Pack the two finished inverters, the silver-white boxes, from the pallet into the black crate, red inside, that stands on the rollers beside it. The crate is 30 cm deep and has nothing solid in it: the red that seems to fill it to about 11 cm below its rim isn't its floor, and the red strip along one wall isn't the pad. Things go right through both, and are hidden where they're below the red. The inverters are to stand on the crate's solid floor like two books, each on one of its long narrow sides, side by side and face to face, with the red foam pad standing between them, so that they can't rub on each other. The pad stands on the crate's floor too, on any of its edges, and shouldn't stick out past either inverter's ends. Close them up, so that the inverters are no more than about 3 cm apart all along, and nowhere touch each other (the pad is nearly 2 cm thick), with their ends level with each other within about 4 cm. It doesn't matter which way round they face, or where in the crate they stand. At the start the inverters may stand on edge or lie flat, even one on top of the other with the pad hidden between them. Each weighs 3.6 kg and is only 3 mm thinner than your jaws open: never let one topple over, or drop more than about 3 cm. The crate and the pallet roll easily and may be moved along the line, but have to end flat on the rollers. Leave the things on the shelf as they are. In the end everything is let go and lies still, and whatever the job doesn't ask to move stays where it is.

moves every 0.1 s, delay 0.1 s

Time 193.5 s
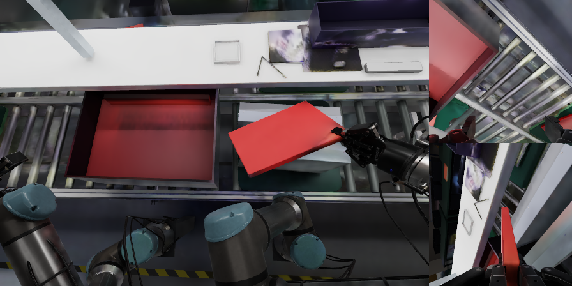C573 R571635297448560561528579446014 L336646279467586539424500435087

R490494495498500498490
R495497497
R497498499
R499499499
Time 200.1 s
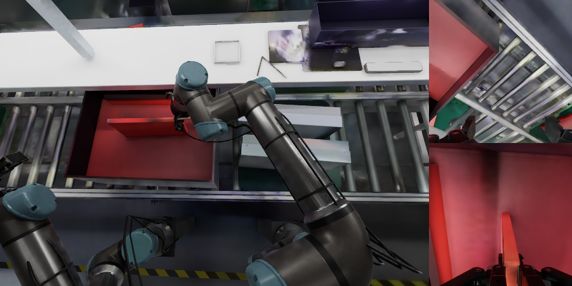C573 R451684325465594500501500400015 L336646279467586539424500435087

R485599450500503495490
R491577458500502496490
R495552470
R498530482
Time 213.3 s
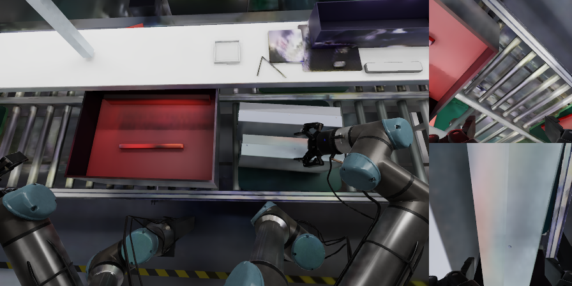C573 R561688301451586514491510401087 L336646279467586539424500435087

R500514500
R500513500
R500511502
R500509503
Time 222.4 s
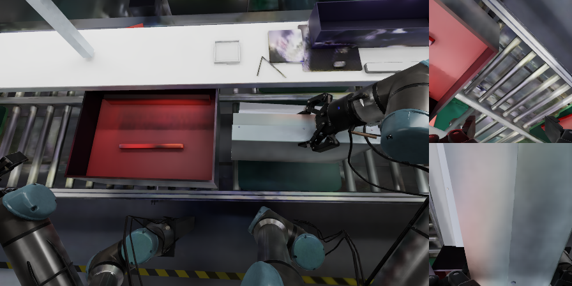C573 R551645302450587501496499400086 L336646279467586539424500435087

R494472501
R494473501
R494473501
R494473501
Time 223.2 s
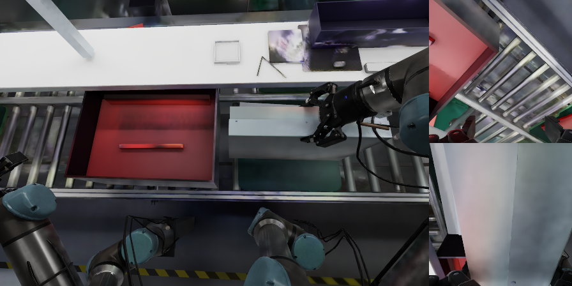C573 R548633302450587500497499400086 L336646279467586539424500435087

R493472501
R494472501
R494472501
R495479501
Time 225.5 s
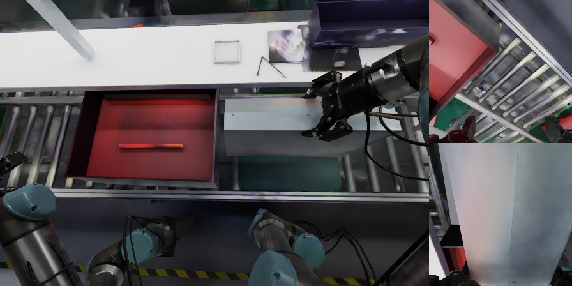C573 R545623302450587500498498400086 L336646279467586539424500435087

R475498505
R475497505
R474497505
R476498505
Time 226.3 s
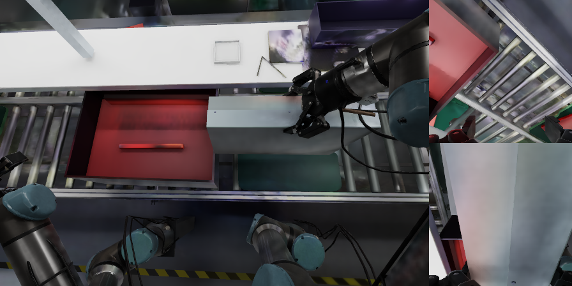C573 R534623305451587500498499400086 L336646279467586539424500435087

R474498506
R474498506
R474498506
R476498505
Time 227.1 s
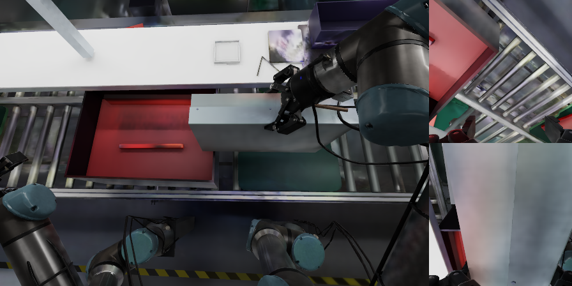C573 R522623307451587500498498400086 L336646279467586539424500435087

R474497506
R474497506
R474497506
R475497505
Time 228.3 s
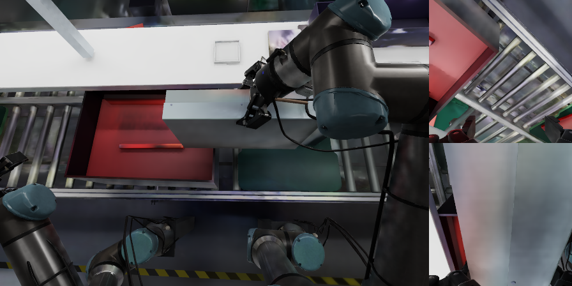C573 R506624311451587499498498400086 L336646279467586539424500435087

R475495505
R475495505
R475495505
R475495506
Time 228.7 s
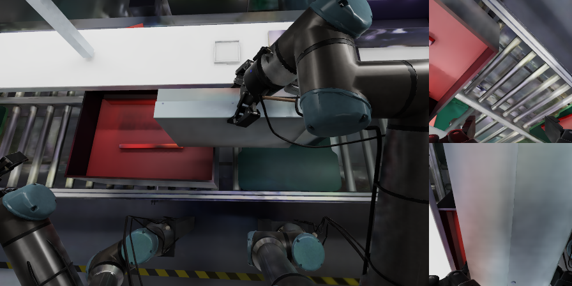C573 R500624312451587499498498400086 L336646279467586539424500435087

R474495506
R474495506
R474495506
R476495505
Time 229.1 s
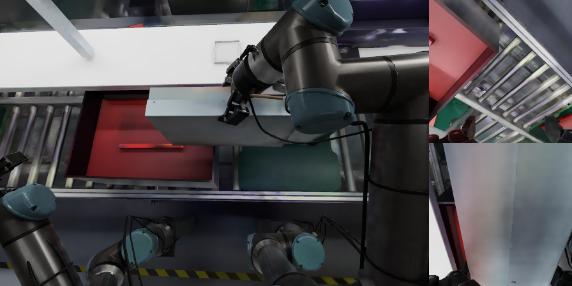C573 R494624314451587499498498400086 L336646279467586539424500435087

R476495505
R476495505
R475495505
R475495505
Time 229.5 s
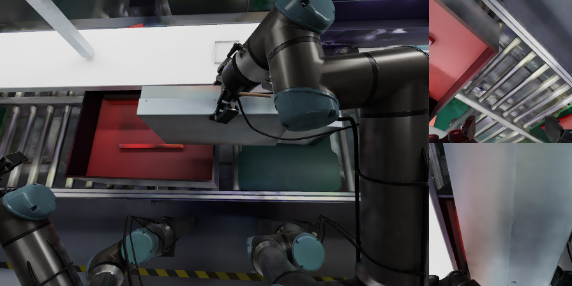C573 R488624315451587499498498400086 L336646279467586539424500435087

R474495505
R474494506
R474494506
R476494505
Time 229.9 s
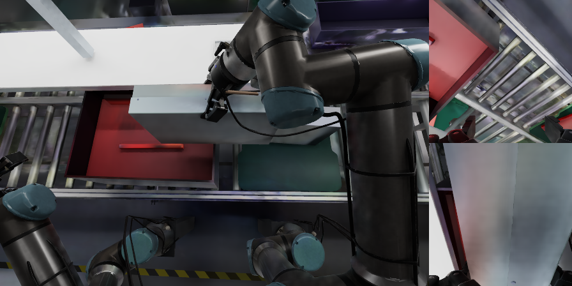C573 R482624316451587499498498400086 L336646279467586539424500435087

R476494505
R476494505
R475494505
R475494505
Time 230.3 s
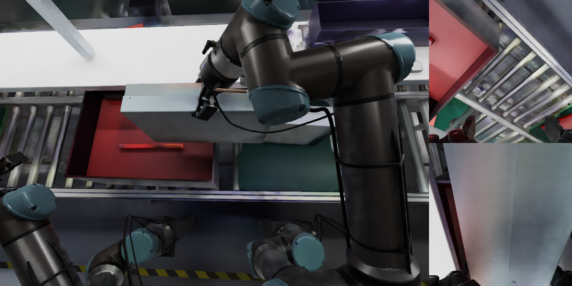C573 R477624317451587499498498400086 L336646279467586539424500435087

R474494505
R474494505
R474494506
R476494505
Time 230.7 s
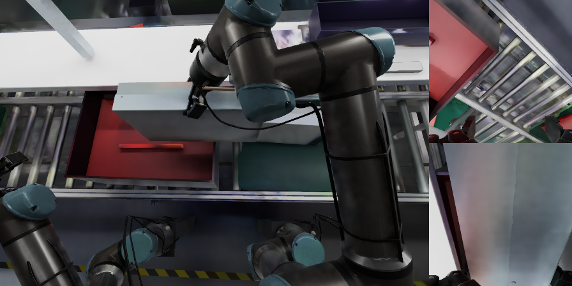C573 R472624318451587499497498400086 L336646279467586539424500435087

R476494505
R476494505
R475494505
R475494505
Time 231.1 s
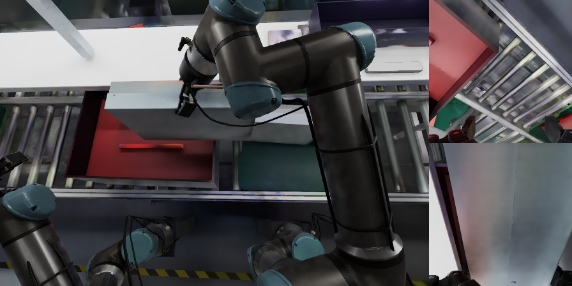C573 R466624320451587499497498400086 L336646279467586539424500435087

R475494505
R475494505
R474493505
R476493505
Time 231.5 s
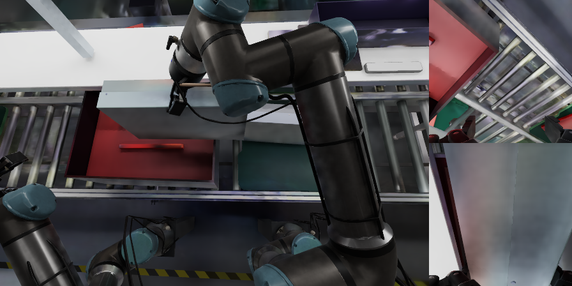C573 R460625321451587499497498400086 L336646279467586539424500435087

R476493505
R476493505
R475493505
R475493505
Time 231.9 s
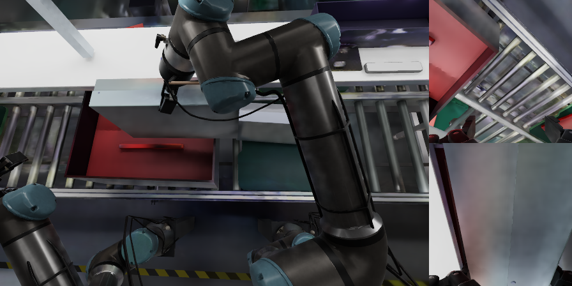C573 R455625322451587499497498400086 L336646279467586539424500435087

R474493505
R474493505
R474493505
R476493505
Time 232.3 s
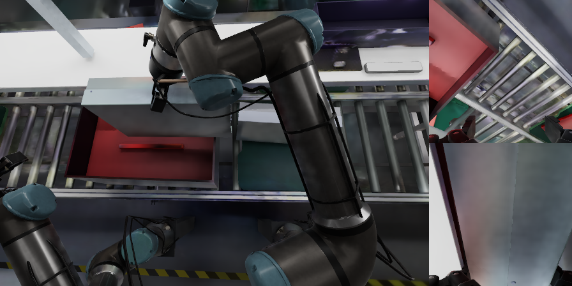C573 R449625323451587499497498400086 L336646279467586539424500435087

R476493505
R476493505
R475493505
R475493505
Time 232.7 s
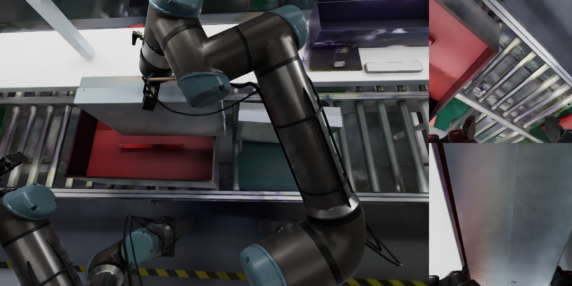C573 R444625325451587499497498400086 L336646279467586539424500435087

R475493505
R475493505
R475492505
R476492504
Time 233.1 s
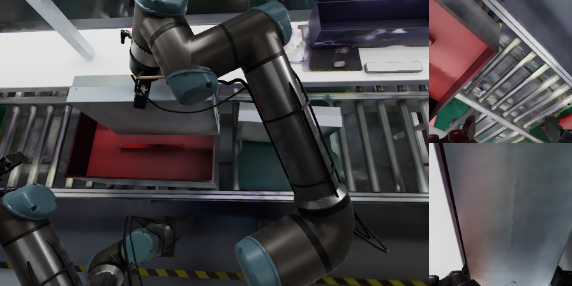C573 R438625326451587499497498400086 L336646279467586539424500435087

R476493504
R476495504
R476496504
R476497504
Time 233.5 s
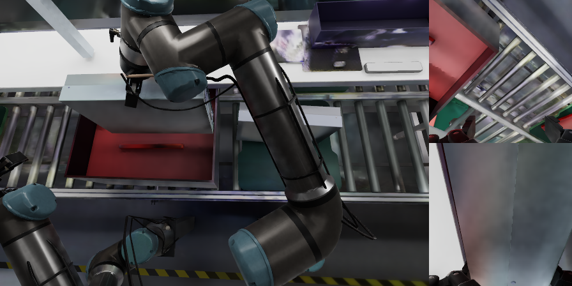C573 R432625327451587500497498400086 L336646279467586539424500435087

R475497504
R475497504
R475496505
R477496504
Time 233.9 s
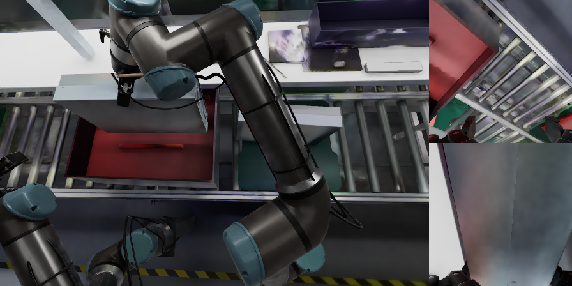C573 R426626329452587500497498400086 L336646279467586539424500435087

R482500503
R487506502
R490510501
R492514502
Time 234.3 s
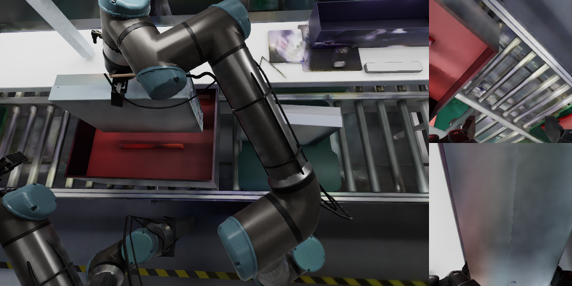C573 R422628330451587500497498400086 L336646279467586539424500435087

R493516500
R494514500502499502490
R495513499502499502490
R495511499502499502490
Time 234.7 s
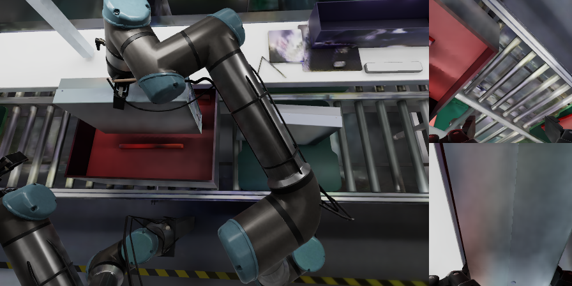C573 R420634330452588499498498400086 L336646279467586539424500435087

R497511499502499502490
R498511499
R499512498
R499513498
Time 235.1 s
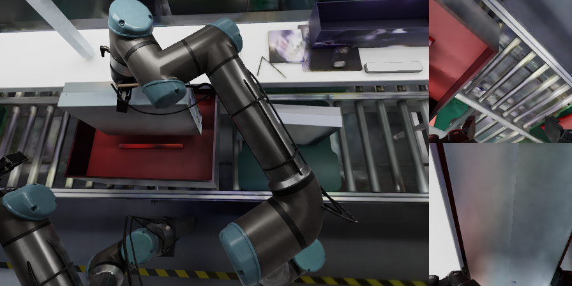C573 R420639330452588499498498400086 L336646279467586539424500435087

R499514498
R499514498
R499515498
R499513499
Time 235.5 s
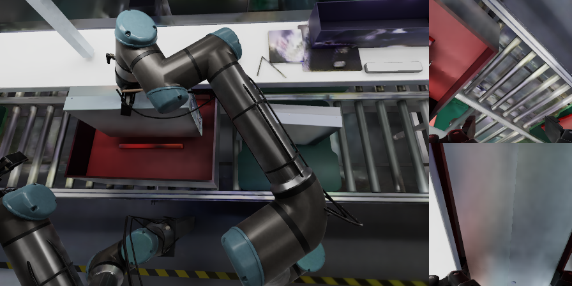C573 R420645330452587499498498400086 L336646279467586539424500435087

R499513499
R499513499
R499513499
R499514499
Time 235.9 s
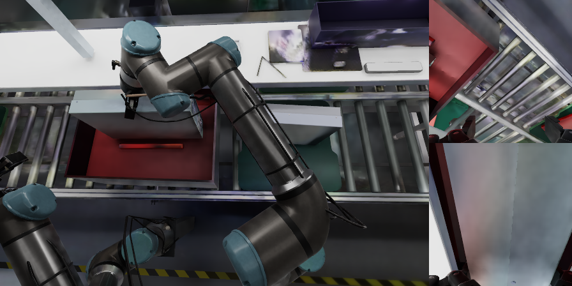C573 R420651330452587499498498400086 L336646279467586539424500435087

R499514499
R499514499
R499514499
R499513499
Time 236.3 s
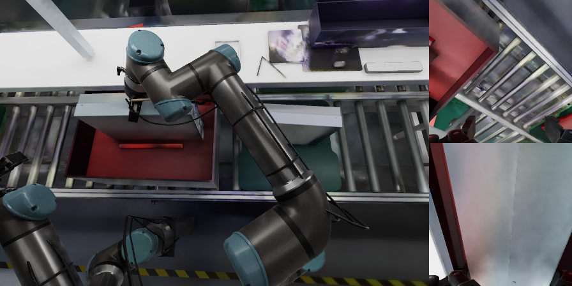C573 R420657330452587499498498400086 L336646279467586539424500435087

R499513499
R499513499
R499513499
R499514499
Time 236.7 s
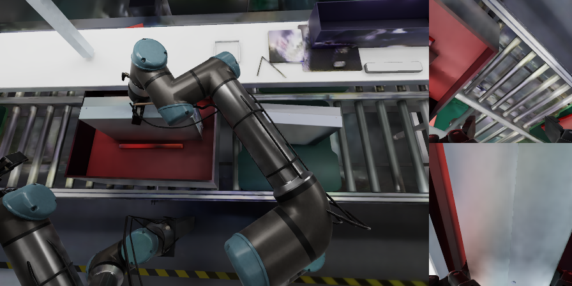C573 R420663330452587499498498400086 L336646279467586539424500435087

R499514499
R499514499
R499514499
R499513499
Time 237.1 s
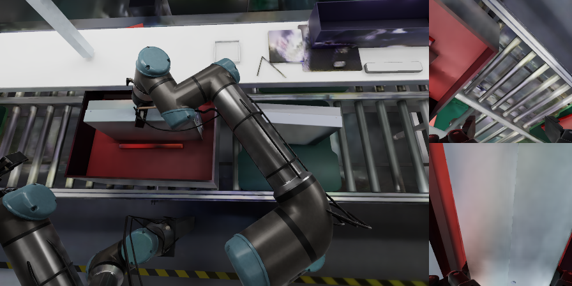C573 R420668330452587499498498400086 L336646279467586539424500435087

R499513499
R499513499
R499513500
R499514500
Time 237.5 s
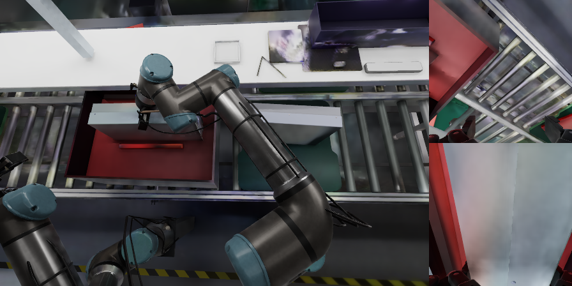C573 R420674330452587499498498400086 L336646279467586539424500435087

R498514500
R498515500
R498516500
R498515500
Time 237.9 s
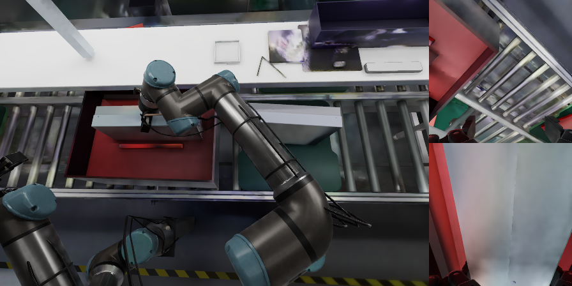C573 R420680330451587500498499400086 L336646279467586539424500435087

R498516501
R498516501
R498517501
R498517501
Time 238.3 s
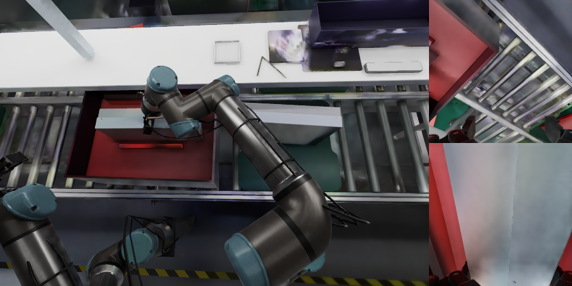C573 R420685330451587500498499400086 L336646279467586539424500435087

R498518501
R498517501
R498516501
R498514501
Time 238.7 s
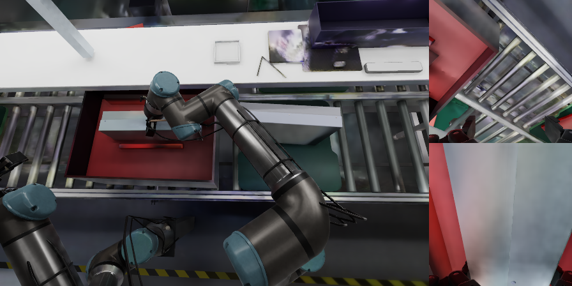C573 R420690330451587500498499400086 L336646279467586539424500435087

R498511501
R498509501
R498508501
R498507501
